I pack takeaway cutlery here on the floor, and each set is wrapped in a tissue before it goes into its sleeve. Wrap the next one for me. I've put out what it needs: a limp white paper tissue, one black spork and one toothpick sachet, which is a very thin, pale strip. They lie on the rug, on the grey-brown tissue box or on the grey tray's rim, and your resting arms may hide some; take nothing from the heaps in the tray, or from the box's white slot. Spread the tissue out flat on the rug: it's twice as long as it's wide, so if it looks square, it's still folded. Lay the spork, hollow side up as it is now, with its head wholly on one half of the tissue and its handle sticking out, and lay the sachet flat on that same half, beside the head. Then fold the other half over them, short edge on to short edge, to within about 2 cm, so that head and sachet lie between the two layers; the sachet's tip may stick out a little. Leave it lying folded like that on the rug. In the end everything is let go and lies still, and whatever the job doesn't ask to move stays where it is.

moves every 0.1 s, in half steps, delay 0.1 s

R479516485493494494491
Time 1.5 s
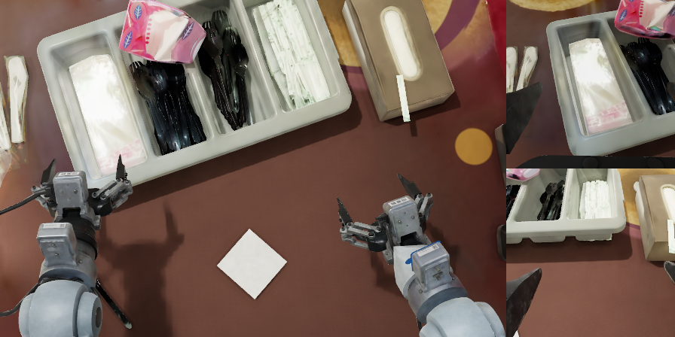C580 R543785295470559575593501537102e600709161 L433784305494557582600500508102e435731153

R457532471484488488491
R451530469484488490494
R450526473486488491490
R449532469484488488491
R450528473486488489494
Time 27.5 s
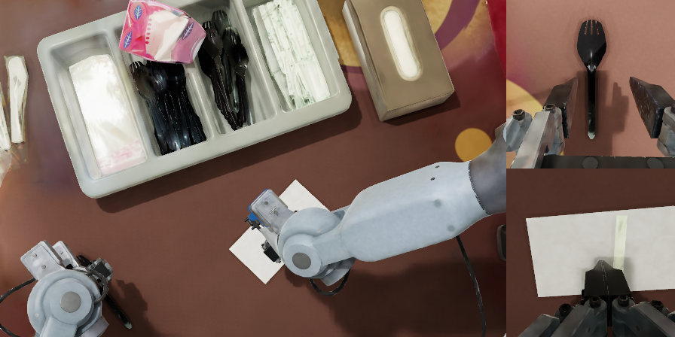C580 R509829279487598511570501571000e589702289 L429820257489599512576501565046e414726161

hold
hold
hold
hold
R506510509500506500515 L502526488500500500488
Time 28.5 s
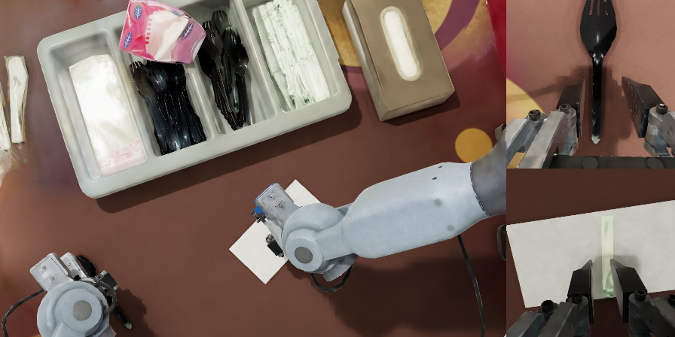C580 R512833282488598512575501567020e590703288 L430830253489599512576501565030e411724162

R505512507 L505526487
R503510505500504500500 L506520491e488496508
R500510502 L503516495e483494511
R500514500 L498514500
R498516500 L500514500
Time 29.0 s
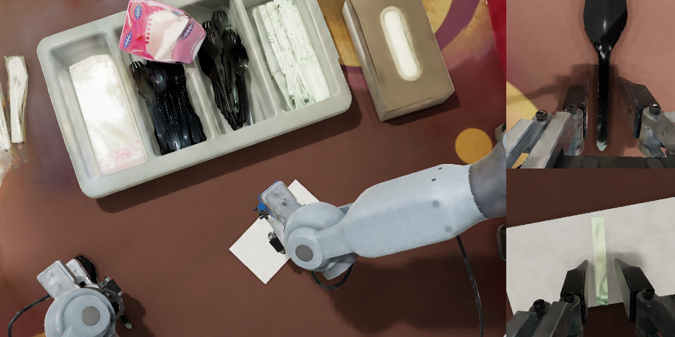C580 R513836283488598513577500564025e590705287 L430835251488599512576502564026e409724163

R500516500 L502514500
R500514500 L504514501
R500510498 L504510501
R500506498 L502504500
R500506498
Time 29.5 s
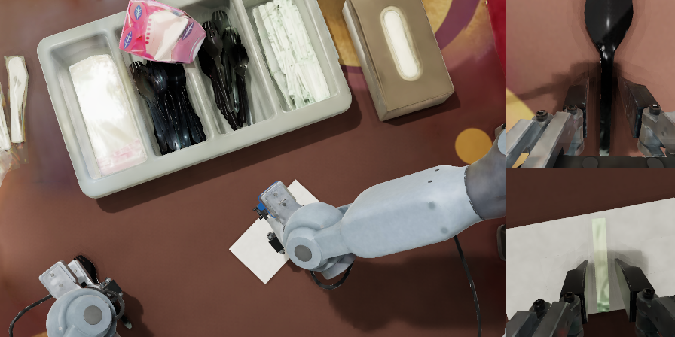C580 R513838283488598513577501564025e589706286 L430838251488599511577502564026e410725164

R500506498 L504500503
R500506498 L504500503
R500506498 L504500503
R500506498
R500506498
R500506498
R500506498
R500506498
R500506498
R500506498
R500506498500500500475 L500500500500500500474
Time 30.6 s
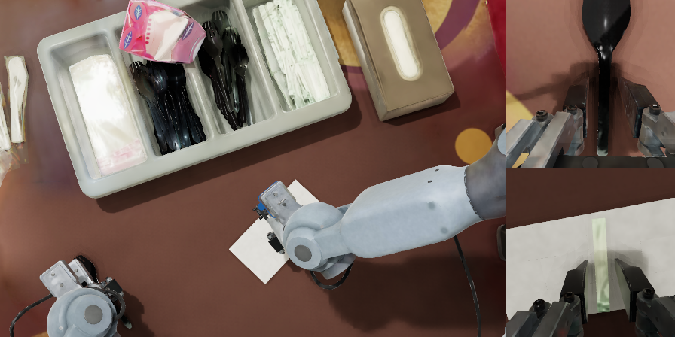C580 R512838283488598513577501564025e589706286 L430838251488599512577502564026e410725164

R500506498500500500475 L500500500500500500474
R503502496500500500483 L500500500500500500484
R503500496500500500491 L500500500500500500493
R503500496500500500491 L500500500500500500493
R503500496500500500491 L500500500500500500493
R503500496
R503500496
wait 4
R496488497
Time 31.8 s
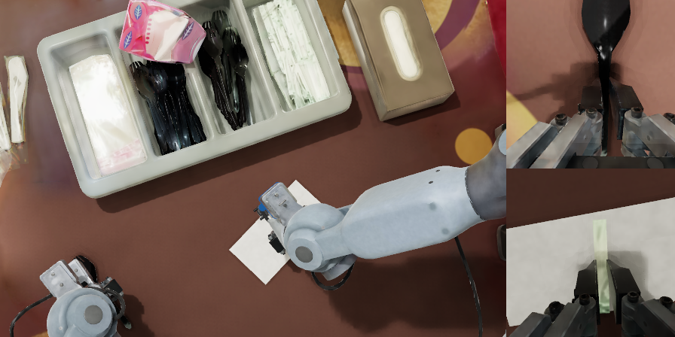C580 R513838283488598514577500564010e589706287 L430838251488599512577502564008e410725164

R493476494
R482480490500492500491
R478490489500486500491
R478496489500486500491
R484496490500488502491
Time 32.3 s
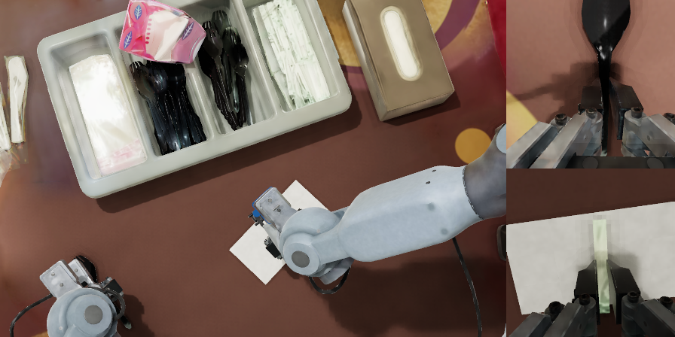C580 R510835280488598513572500569010e588705287 L430838251488599512577502564008e410725164

R485502495500492502491
R489508496
R488512498
R493512496500498500491
R494506501
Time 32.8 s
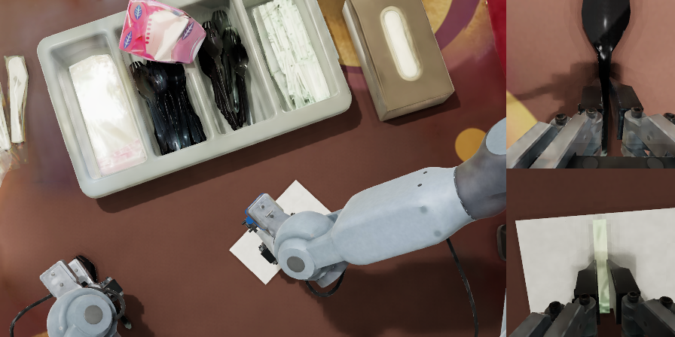C580 R508836279487598512569500572010e586706288 L430838251488599512577502564008e410725164

R496502501
R497500504
R497500504
R497500504
R497500504
hold
R498500502500500500514 L500478500
R500500502500500500511 L502454500
R506472509500500500510 L518454504
R515444515 L536466505500498500493
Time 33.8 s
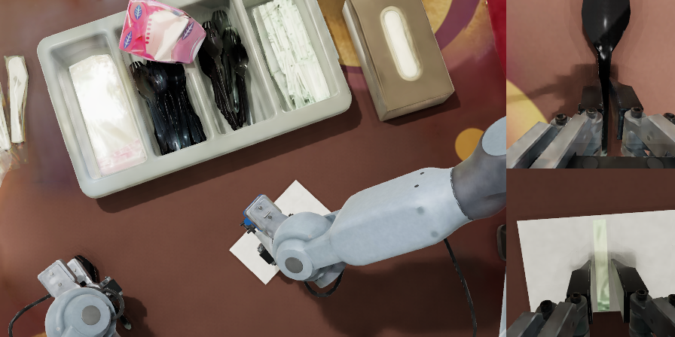C580 R508836279487598512569500572019e586706288 L431833251488599511576502565008e410724163

R515434517 L546478504
R525454526500498502506 L556486508
R541472539500498502506 L559494512502498498493e526522512
R556482553e553466493 L567498512502496498493
R555482548500500498506e549468490 L565498510
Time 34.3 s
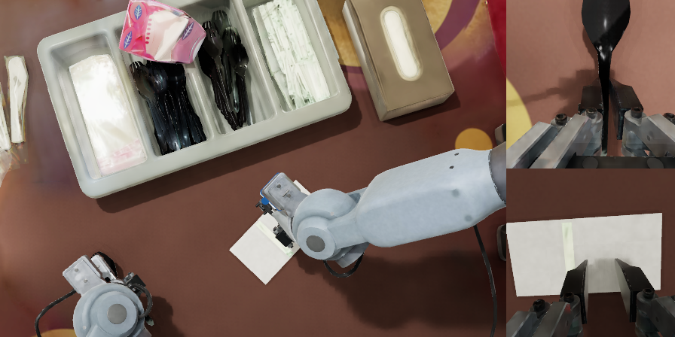C580 R515826286487598512568501573025e595696289 L442829253488599511575501566008e415728164

R551482547500502500505 L567498510500498500493
R549480549 L563500509
R553480552502500500506 L564500507498496498493
R555482550500500498506 L562500507
R551486547 L557500510
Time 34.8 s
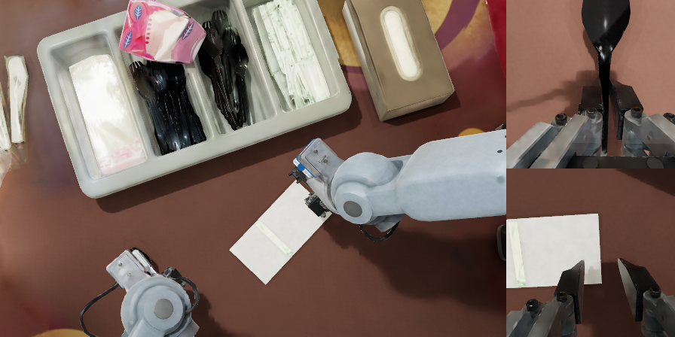C580 R529821299486598511568501573034e606687287 L460829255488599511573501569008e426734167

R538492534 L538500504500498500493e540514502
R531492527502502500505e507470506 L514500501e526506495
R528492522500500500505e505470507 L499502494
R532492525 L495502495
R526494522 L497502495
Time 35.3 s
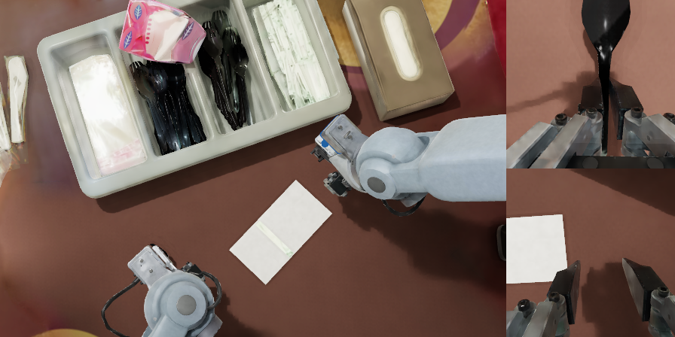C580 R536819306486598512569501573039e609681288 L465829257488599512572500569008e432737168

R519496514 L497502495
R516498512 L497502495
R516498510e494480511
R516498512e491476512
R514496513
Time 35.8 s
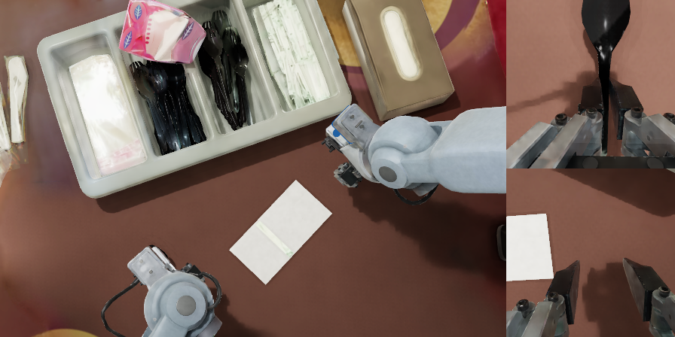C580 R540818309487598511569501573040e610677288 L465829256488599511572501569008e432737168

R512498511
R509500506
R508500502
R504500499
hold
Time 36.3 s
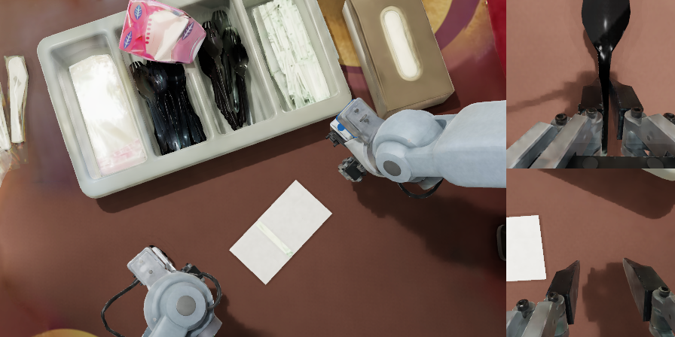C580 R541818311487598512569501573040e610675288 L465829256488599511572501569008e432737168

hold
hold
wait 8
L511498506e498502508
L539496518503500496493e494508527
L578490537506502491493e486514556
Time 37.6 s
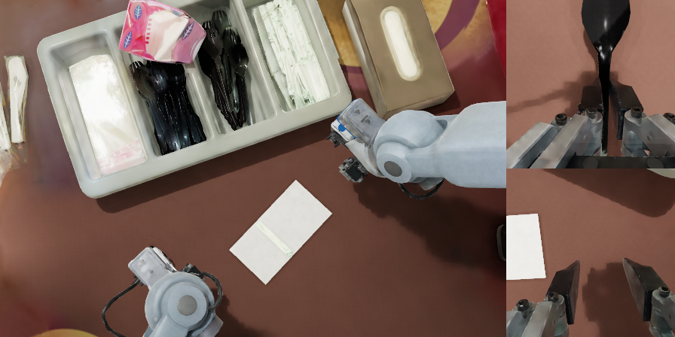C580 R542818311487598512569501573040e610675288 L466829256488599511572501570008e431737170

L603486544505502487493e479518581
L610484541504502489493e477516601
L600486529502504492493e472510613
L583494511498506498493e471502619
L553500501497504504493e471494619
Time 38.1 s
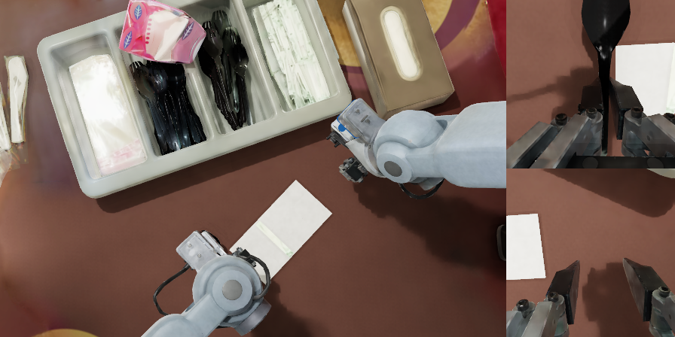C580 R542818311487598512569501573040e610675288 L492826263498599512571493570008e426740192

L526506491496504509493e473486611
L502508490498502512493e476482595
L489508492498502512493e483482574
L487506495498502508493e488488547
L493502503e496494522
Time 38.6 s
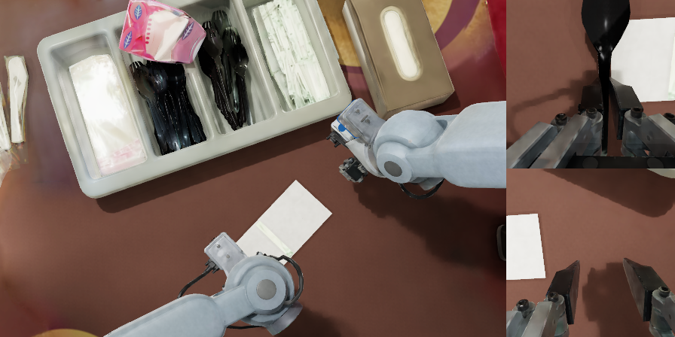C580 R542818311487598512569501573040e610675288 L494828260491599508572501569008e421737212

hold
hold
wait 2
L529506506502498500493
L560510508502496502493
L566510506502496502493
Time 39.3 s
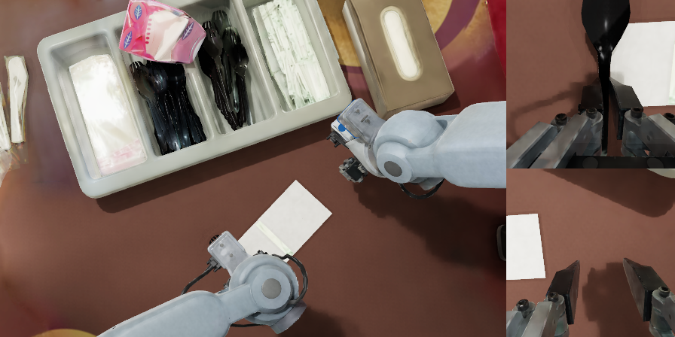C580 R542818311487598512569501573040e610675288 L497829261489599509571501570008e423737215

L554512507
L542514505502496502493e540504533
L542512505e536502534
L533510507502500502493
L525508505
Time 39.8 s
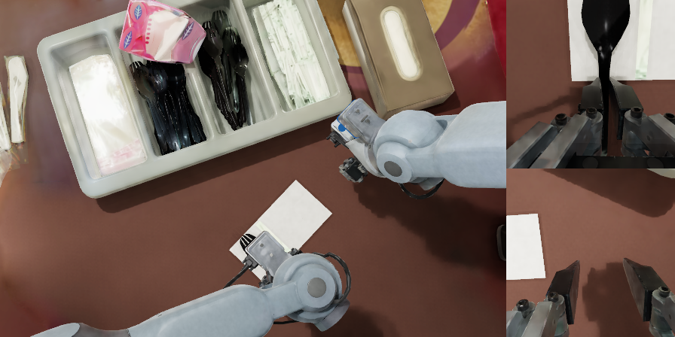C580 R542818311487598512569501573040e610675288 L509832262488599510569501572008e434740221

L516510503
L506514501
L502516500
L507514497
L507514495
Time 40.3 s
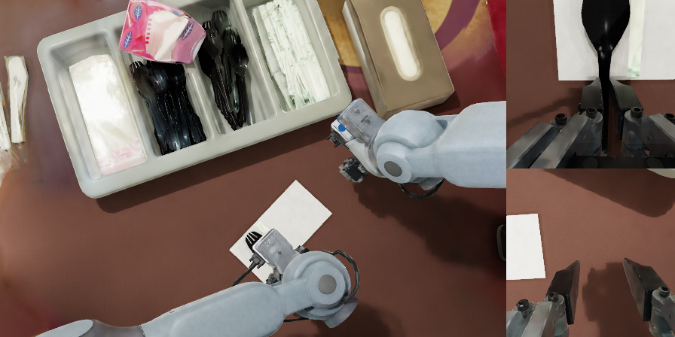C580 R542818311487598512569501573040e610675288 L511835263487599510569502572008e438741222

L507514495e504498509
L505510495e502498511
L504502503
L505498503
L506498501
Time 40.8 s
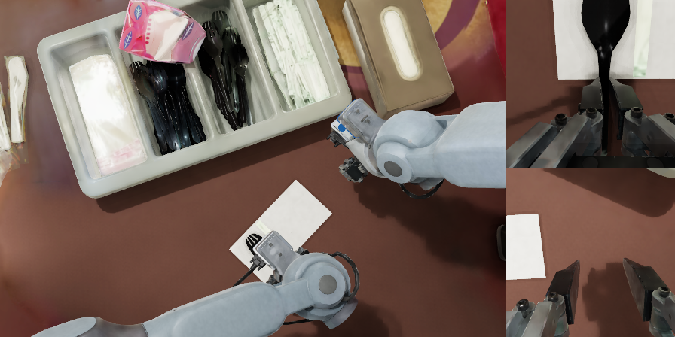C580 R542818311487598512569501573040e610675288 L511837263487599510569502572008e438740223

L506498501
L506498501
hold
hold
hold
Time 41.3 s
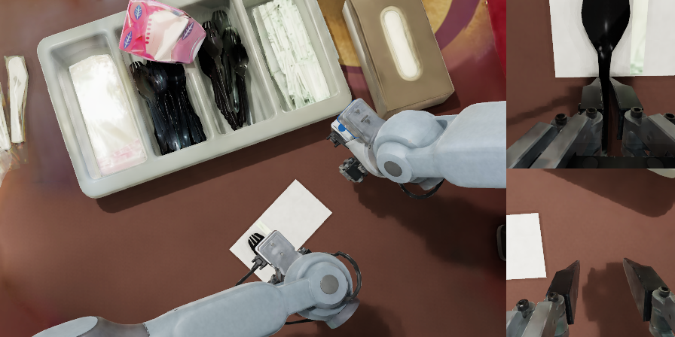C580 R542818311487598512569501573040e610675288 L512837263487599510569502572008e439740223

hold
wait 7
L498500500502498500514
L498500500502498500513
L500500498500500500511
hold
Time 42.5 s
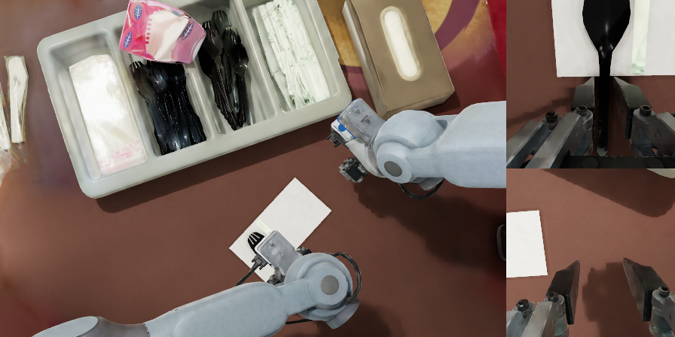C580 R542818311487598512569501573040e610675288 L512837263487599511569501573018e439740223

hold
hold
hold
L486474499
L470448498500502500500
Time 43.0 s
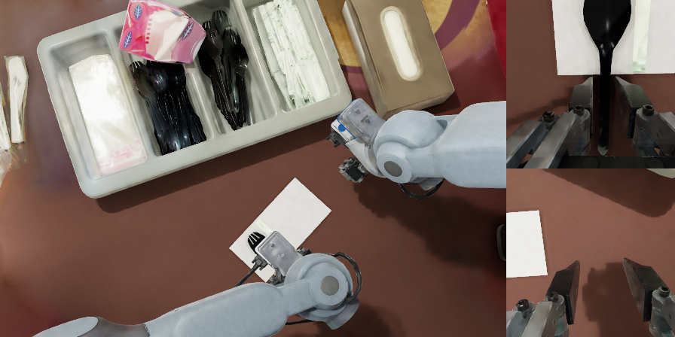C580 R542818311487598512569501573040e610675288 L511836262487599510569502573019e438740223

L469442504
R491504492 L456458503502506498500
R481506482e481500514 L441474500502508498500
R471508473e476504517 L423482498500508500500e422468502
R481504484 L457486501e450476512
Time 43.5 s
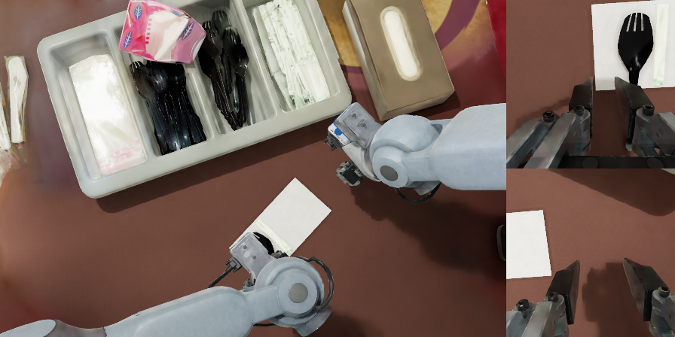C580 R540818309487598512569500572040e608676289 L500827261487599510572502570019e425737222

R485504485 L456484505502506500506
R482506480 L445482499502506500506
R473508472 L423482496502506500505
R479504483 L457486499e453470509
R479504483 L457486501500506500500e454466513
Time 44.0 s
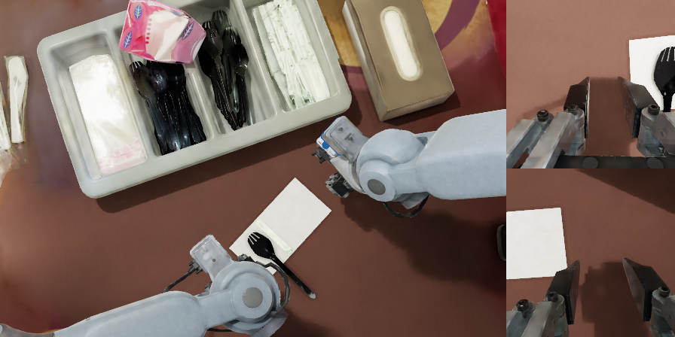C580 R535820304487599512569500573040e605678291 L485824259488599511575502566025e409729221

R477506483 L444482503502508500500
R471508473 L421482498502506502500
R481504484 L454488496
R481504484500500502505 L457486499500506498505e459462502
R477504483500500500505 L445484499500508498505e447450497
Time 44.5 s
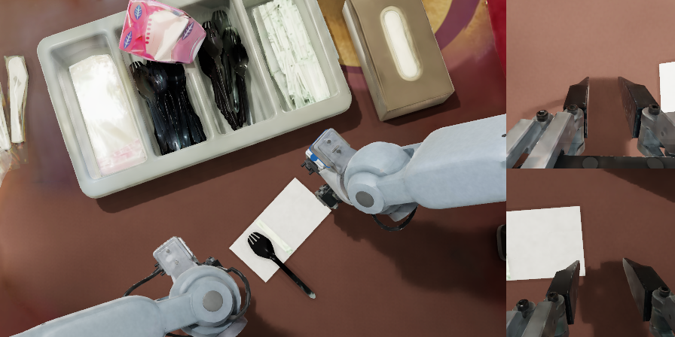C580 R532821300487598512569500573040e602681292 L473821258488599512578502563026e399721220

R471506473 L418480501502508502500
R479504483 L455486501
R481506484 L455486499500504500500
R477506481 L446484497500506498500
R472506476 L425482497502506502500
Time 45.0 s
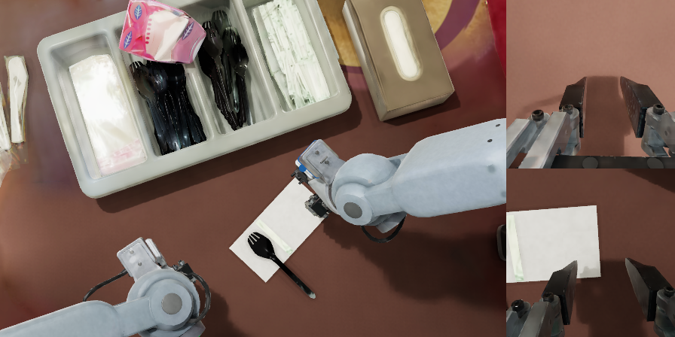C580 R528822296488599512569500573044e600683293 L460817257490599512582501558029e388711217

R481504484 L453486500
R489502494 L467488501500504500506
R494500499 L467490501500504498506
R496500501 L461490502
L469492502
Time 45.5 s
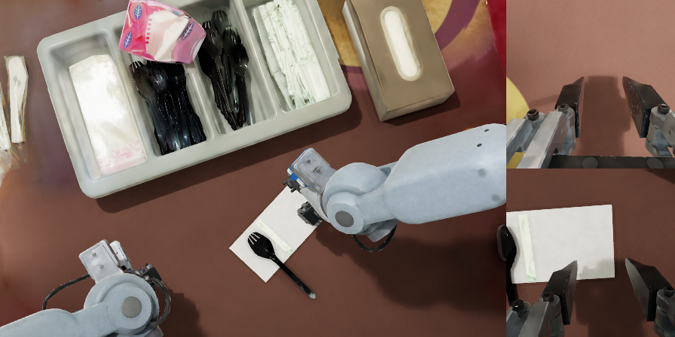C580 R525823294488599512568500573044e598685293 L448815256490599513584502555034e381702211

L477492503502502500500
L481494504
L483494503
L485494503500502500500
L483494503
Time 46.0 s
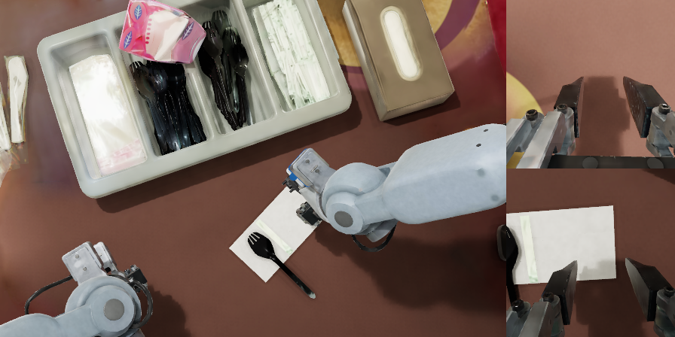C580 R524823294487599512569500573044e597685293 L443813256490599513584502554035e378698208

L483496503
L489496504
L495498503
L499498504
L497498504
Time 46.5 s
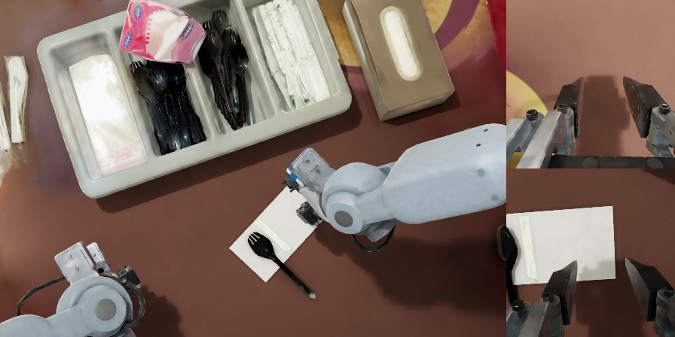C580 R524823294487599512569500573044e597685293 L441813256490599513585502553035e377696207

L497498504
L497498504
L499498504
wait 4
R502522509500500500483
R503540517500500500483
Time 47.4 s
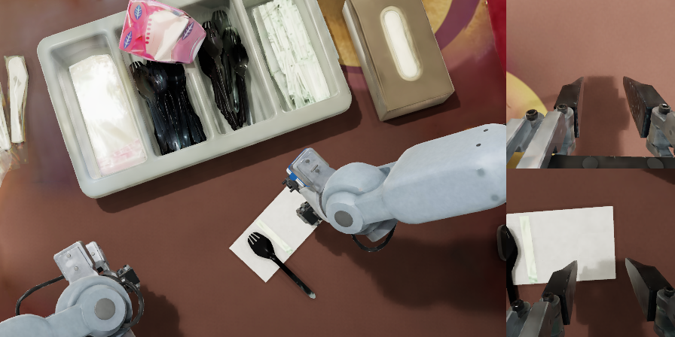C580 R524824294487599511569501573042e597686293 L441813256490599513585501553035e377696207

R508544520502500500487
R507538518
R508532512
R505520507
R505516503
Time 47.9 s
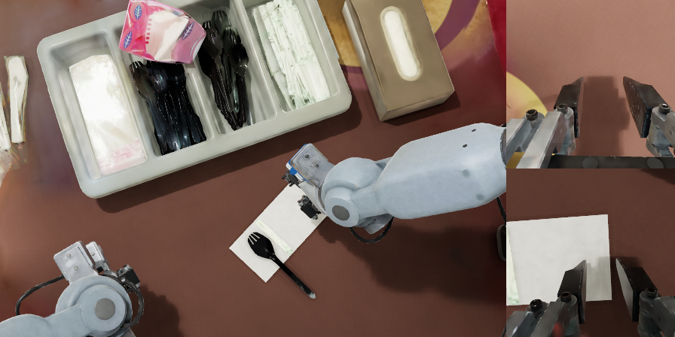C580 R524832297486598512569501573028e594690293 L441813256490599513585501553035e377696207

R504516501
R504518501
R504518501
R504516499e502516492
R504516499e502516492
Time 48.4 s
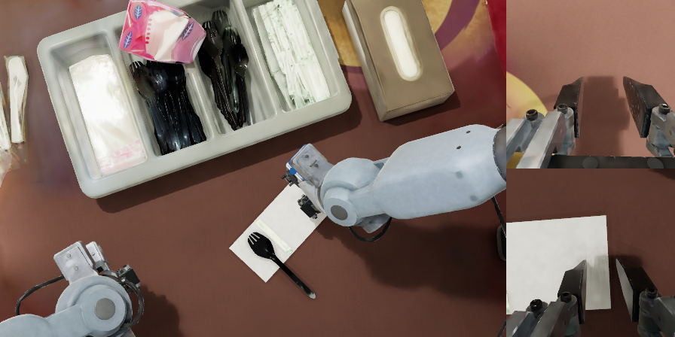C580 R524836298486598512568500573028e593693293 L441813256490599513585501553035e377696207

R504510501
R504504503500498498473
R500500502500498500473
R500500500500498500482
R504500503500500500492
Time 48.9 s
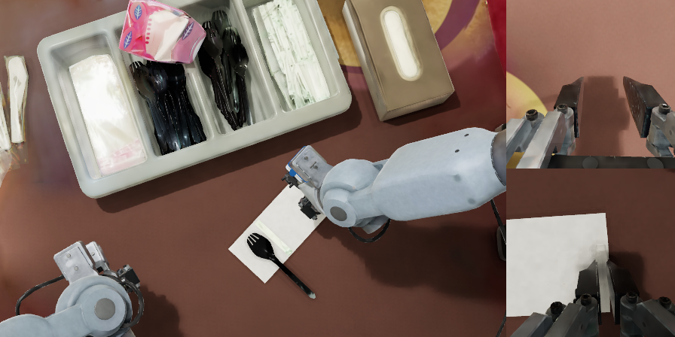C580 R524838298486598512568501573008e593694292 L441813256490599513585501553035e377696207

R504500503500500498492
R504500501500500498492
hold
hold
hold
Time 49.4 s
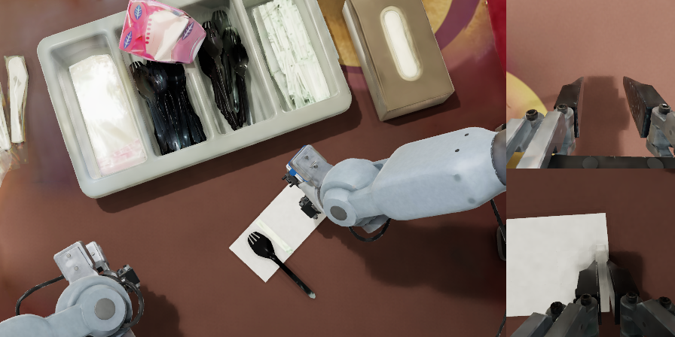C580 R525838298487598512568500573008e593694292 L441813256490599513585501553035e377696207

hold
R488460487
R477422475
R452410455
R438418442e509494498
R438448434e495516497
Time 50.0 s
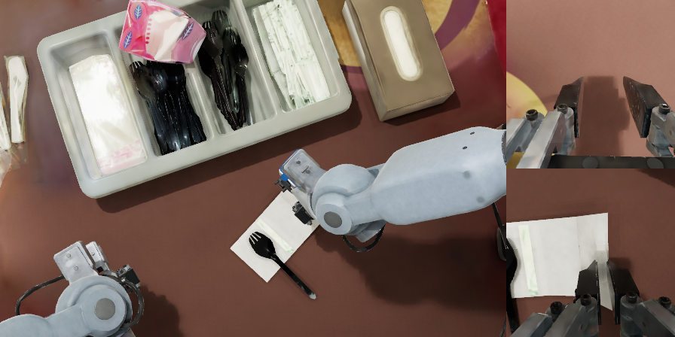C580 R521825293488599513568499573008e594690293 L441813256490599513585501553035e377696207

R438472436
R447486440
R446500444
R448514444
R452520445
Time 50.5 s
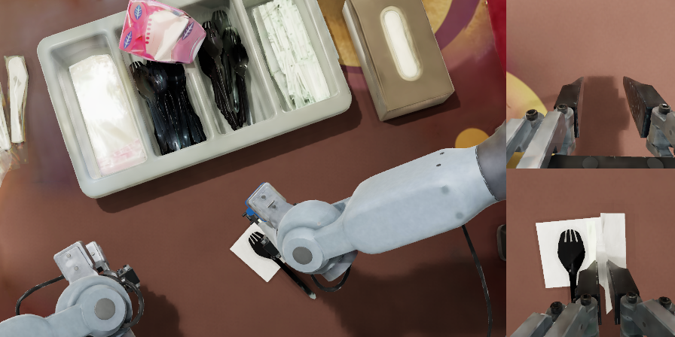C580 R507820279487598512568500573008e588696293 L441813256490599513585501553035e377696207

R462532457e469552481
R468538467e476550479
R479538475
R481530482
R489516492
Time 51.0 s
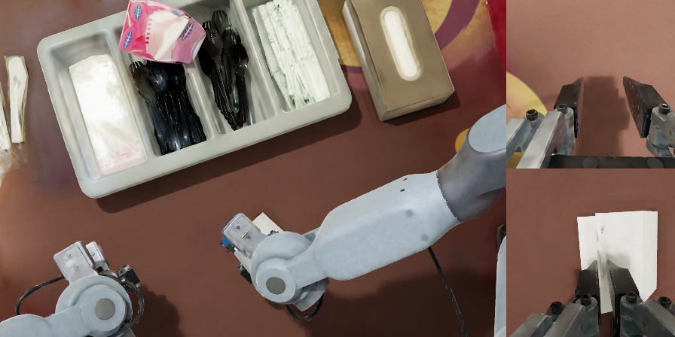C580 R499827270487598512568500574008e580706289 L441813256490599513585501553035e377696207

R493516494
R496518497
R495520495
R497518495
R497516495
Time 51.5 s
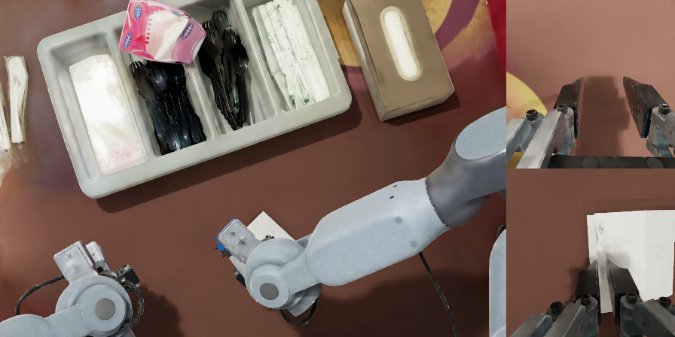C580 R498831269487598512568500573008e578709288 L441813256490599513585501553035e377696207

R497516495
R495516495
R497514495
R498508498
hold
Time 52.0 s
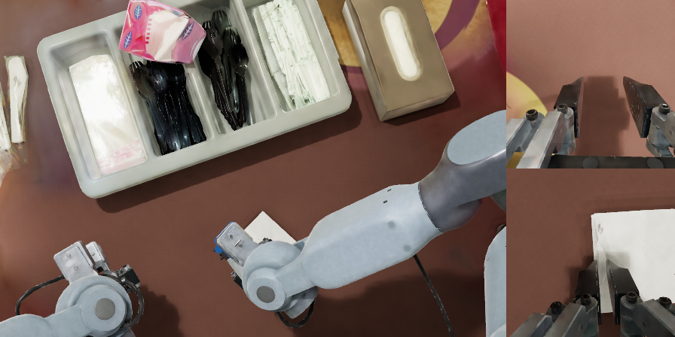C580 R497834268487598512568500573008e576711287 L441813256490599513585501553035e377696207

hold
hold
hold
hold
hold
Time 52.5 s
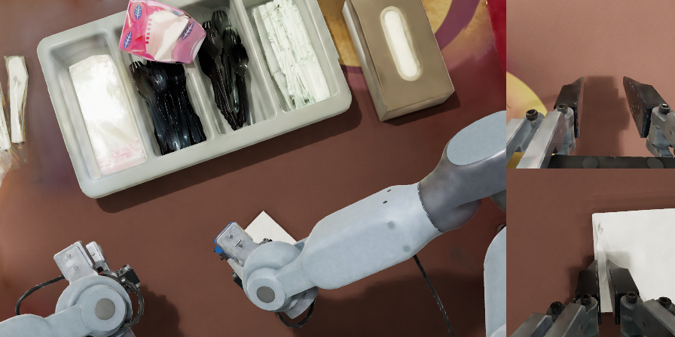C580 R497835268487598512568500573008e576711287 L441813256490599513585501553035e377696207

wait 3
R500500500500500500514
R500500500500500500513
R500500500500500500510
hold
hold
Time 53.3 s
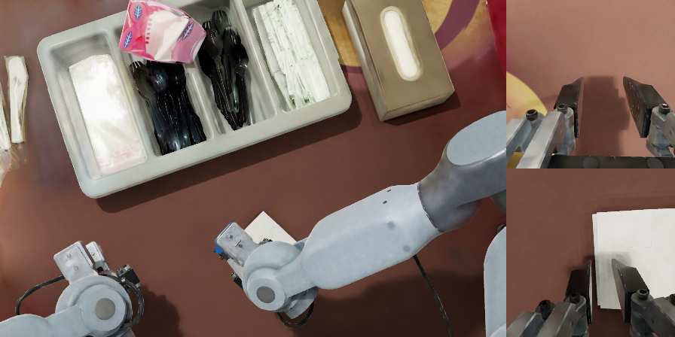C580 R497835268487598512568500573019e576711287 L441813256490599513585501553035e377696207

hold
hold
R510462502
R518424504
R537428508500500502505
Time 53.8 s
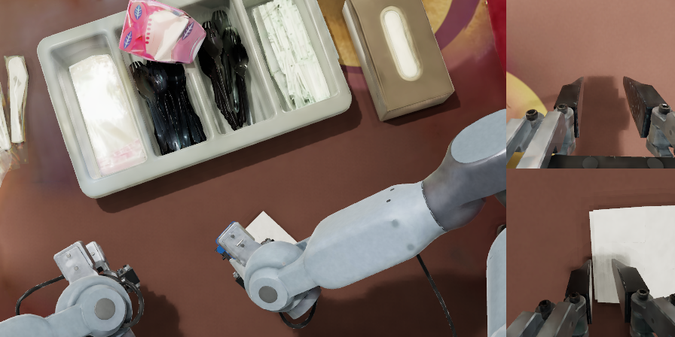C580 R499831268488599512568500573019e578710287 L441813256490599513585501553035e377696207

R551450511500498502505e574466497
R561470511e571472490
R556470508500500502505
R557468510500500502505
R560474508
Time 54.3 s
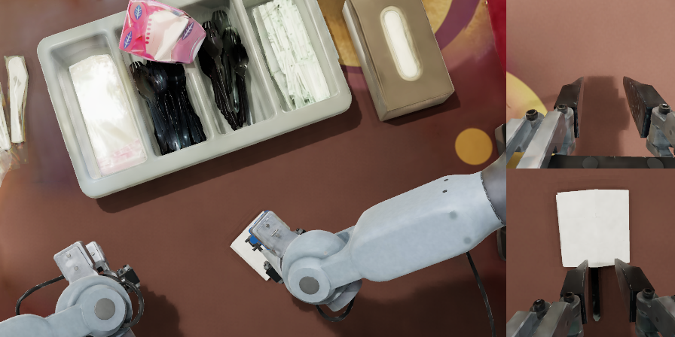C580 R513820271487598512568500573027e595700287 L441813256490599513585501553035e377696207

R557472510500500500505
R559472510
R557474510e563464474
R534482503e541480480
R524486503
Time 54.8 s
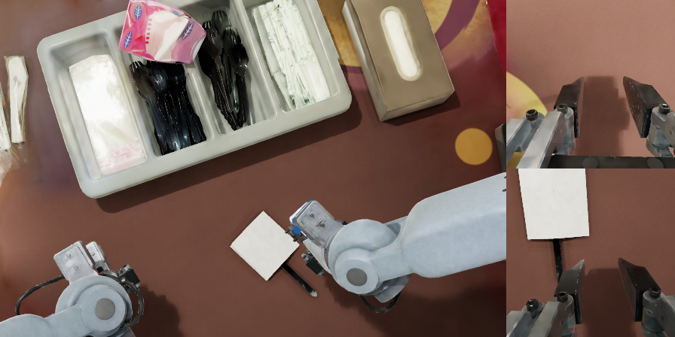C580 R526815274487598512568500573031e608691284 L441813256490599513585501553035e377696207

R524484503
R529486506
R522488503
R518490502
R514490501
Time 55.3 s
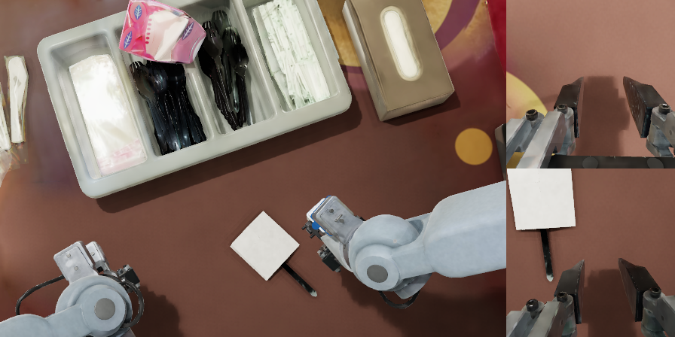C580 R532812275487598512568500573031e614687281 L441813256490599513585501553035e377696207

R514492501
R512492500
R514492501
R510492500
R506494501
